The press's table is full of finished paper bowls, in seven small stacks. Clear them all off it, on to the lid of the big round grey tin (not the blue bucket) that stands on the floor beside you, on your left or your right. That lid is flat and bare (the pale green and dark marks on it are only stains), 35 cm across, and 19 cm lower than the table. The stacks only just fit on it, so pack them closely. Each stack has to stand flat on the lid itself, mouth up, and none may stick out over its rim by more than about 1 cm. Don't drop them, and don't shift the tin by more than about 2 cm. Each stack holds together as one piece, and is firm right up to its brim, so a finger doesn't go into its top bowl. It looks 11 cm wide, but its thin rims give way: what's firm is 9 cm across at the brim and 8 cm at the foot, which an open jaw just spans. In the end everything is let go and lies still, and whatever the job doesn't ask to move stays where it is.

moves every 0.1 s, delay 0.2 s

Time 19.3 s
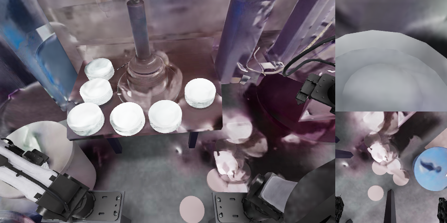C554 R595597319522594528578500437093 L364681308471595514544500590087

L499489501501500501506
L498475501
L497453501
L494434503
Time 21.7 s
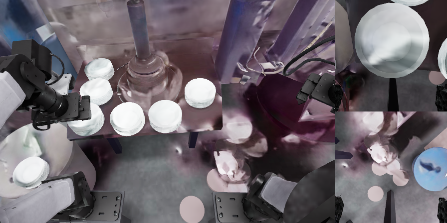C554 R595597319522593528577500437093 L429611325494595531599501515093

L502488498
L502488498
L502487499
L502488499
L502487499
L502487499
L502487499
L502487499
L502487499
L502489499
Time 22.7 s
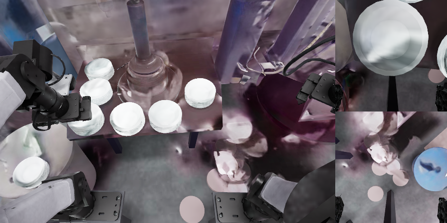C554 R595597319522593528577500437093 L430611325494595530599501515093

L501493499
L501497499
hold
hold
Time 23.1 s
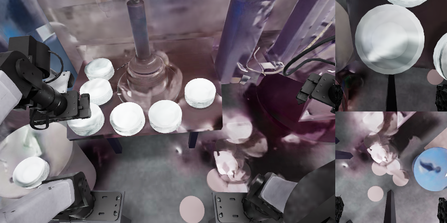C554 R595597319522593528577500437093 L430609325494595532599501516093

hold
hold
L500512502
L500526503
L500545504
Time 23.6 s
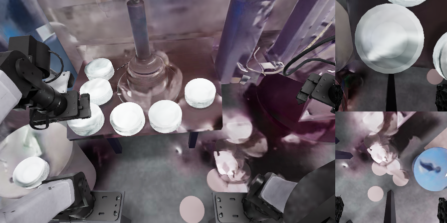C554 R595597319522593528577500437093 L430609325494595532599500516093

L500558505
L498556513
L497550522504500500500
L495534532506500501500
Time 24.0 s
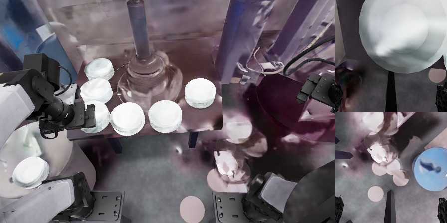C554 R595597319522593528577500437093 L431621323495596528599500516093

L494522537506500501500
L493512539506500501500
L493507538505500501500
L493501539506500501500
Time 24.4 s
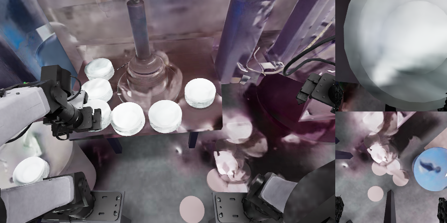C554 R595597319522593528577500437093 L430632329496596527599500516093

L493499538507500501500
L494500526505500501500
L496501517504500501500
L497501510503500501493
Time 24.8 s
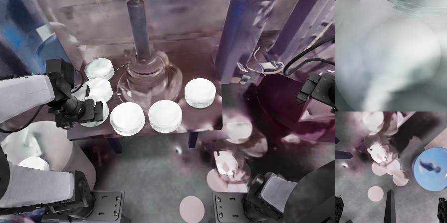C554 R595597319522593528577500437093 L428633338496596529599500516093

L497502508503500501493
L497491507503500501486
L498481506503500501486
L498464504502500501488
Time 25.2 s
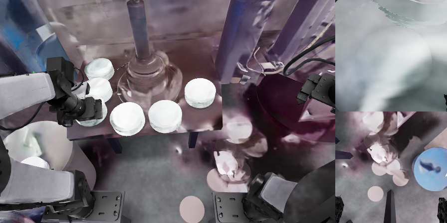C554 R595597319522593528577500437093 L428633340496595530599499516085

L499451500502500501489
L501445497501500501493
L503447494499500500493
L505461491497500500493
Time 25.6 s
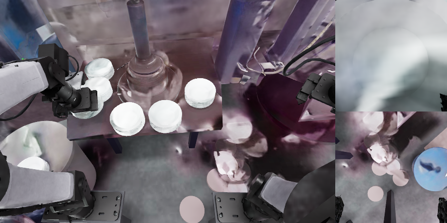C554 R595597319522593528577500437093 L428622343495594533599500516081

L506472490495499500490
L505487488495499500490
L502495490496499500490
L498500493
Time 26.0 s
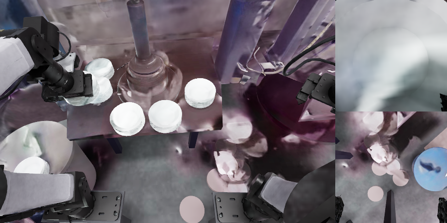C554 R595597319522593528577500437093 L429608343495594534599499515081

L497500496
L497499499
L497499500
L497498500
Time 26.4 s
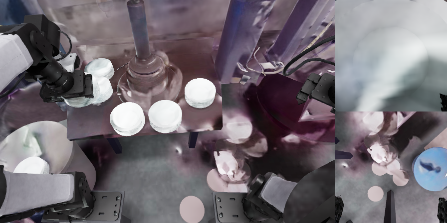C554 R595597319522593528577500437093 L430607341496595531599499515081

L497498501
L497498501
L497498501
L497498501
L497498501
L497498501
L497498501
L499507491501500501490
L501516482501501501490
L502532475501502501490
L503545475500503501490
L501549487501503501490
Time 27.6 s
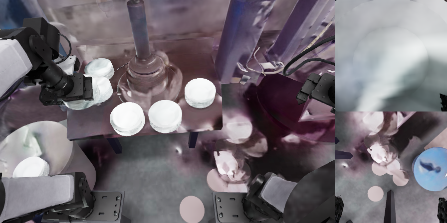C554 R595597319522593528577500437093 L431609337496595531599499515081

L500548499503503501490
L499540508505503502490
L498533511505503502490
L498528511505502502490
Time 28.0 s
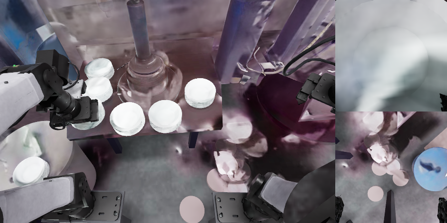C554 R595597319522593528577500437093 L432623330497596528599499515081

L498526508504502502490
L498520505502502502490
L498514503501502501490
L498510503501502501514
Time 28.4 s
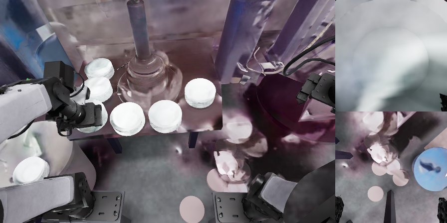C554 R595597319522593528577500437093 L432630332496595531599499515081

L499509501501502501514
L499510499500502501511
L499511498
L499511497
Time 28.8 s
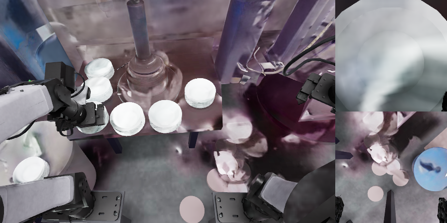C554 R595597319522593528577500437093 L432630333496594533599499515093

L499511496499502501500
L498512503498502501500
L497512509498502501500
L497512516498502501500
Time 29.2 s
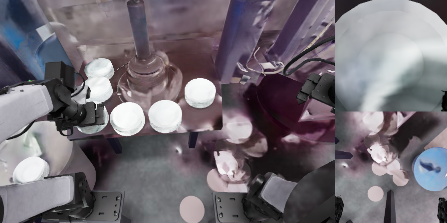C554 R595597319522593528577500437093 L432630334496594533599499515093

L496506524
L495501529503502502500
L495501529504502502500
L496503519503502502500
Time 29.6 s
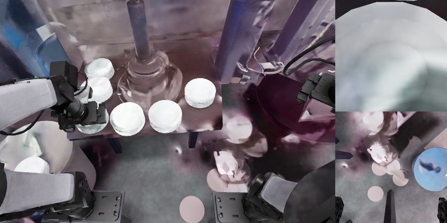C554 R595597319522593528577500437093 L431633338497595530599499515093

L497504512502502501500
L498503507501502501493
L498503505501503501493
L498493505501503501486
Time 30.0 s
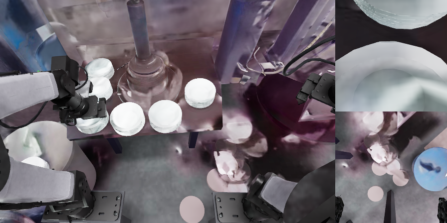C554 R595597319522593528577500437093 L431633341496595531599499515091

L498482504501502501486
L498465502501502501486
L499453498500502501493
L500448492499502501493
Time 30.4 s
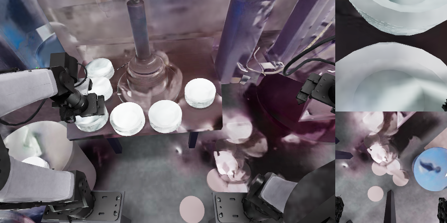C554 R595597319522593528577500437093 L430630343496595532599499515088

L501450486497502501493
L502464480495502500490
L503474477494502500490
L503489480494502500490
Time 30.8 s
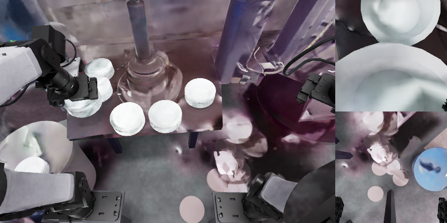C554 R595597319522593528577500437093 L430610345495593537599499515088

L502497486495503500490
L501502491496503500490
L501501495498503500490
L501500498
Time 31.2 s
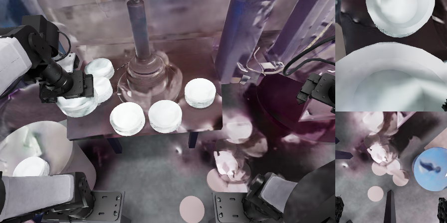C554 R595597319522593528577500437093 L430607340495594533599499515088

hold
hold
hold
L488503495500497501490
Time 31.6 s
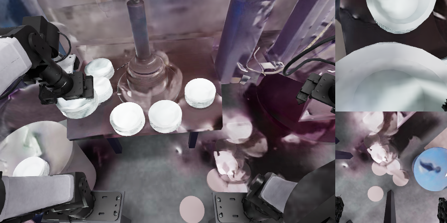C554 R595597319522593528577500437093 L430607340496595532599499515088

L475507491500491501490
L454514483500483501490
L439522475500477500490
L430529471499474500490
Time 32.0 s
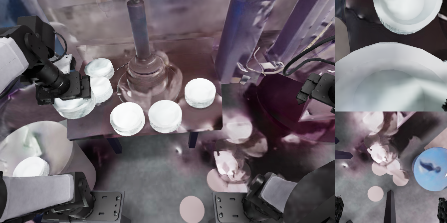C554 R595597319522593528577500437093 L426607339494595532598500520088

L427530473500474500490
L426530477502475501490
L425533479502475500490
L425536479501476499490
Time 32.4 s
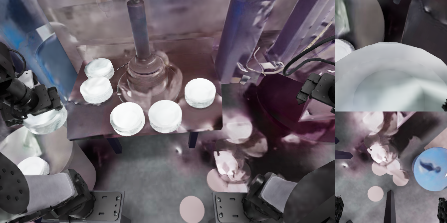C554 R595597319522593528577500437093 L403612328483595526586501551088

L424535479502477500490
L423534480503477501490
L420530482504477503490
L416529485504478505490
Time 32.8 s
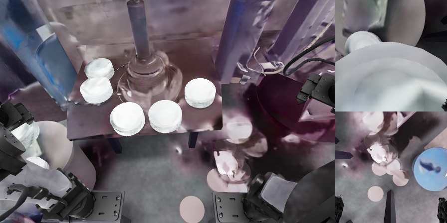C554 R595597319522593528577500437093 L380623317479596517566501575088

L415531484504478505490
L419539482504479505490
L424546479503480504490
L438556482503484504490
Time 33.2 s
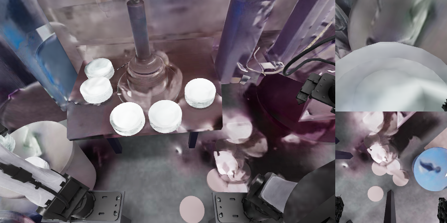C554 R595597319522593528577500437093 L353635309475596512545501589088

L450562486502488504490
L468563492502492504490
L478562496501494504490
L484557498502496505490
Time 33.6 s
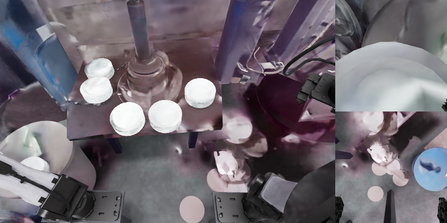C554 R595597319522593528577500437093 L339651304474596510535500594088

L488556497501496505490
L493548495501496504490
L497542494501496502490
L500535493500496502490
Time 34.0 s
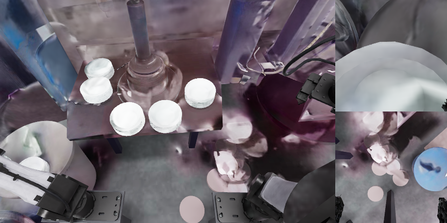C554 R595597319522593528577500437093 L335669305471595510534500594088

L502534492500496501490
L503528492500496500490
L505522491500496499490
L505517491500496499490
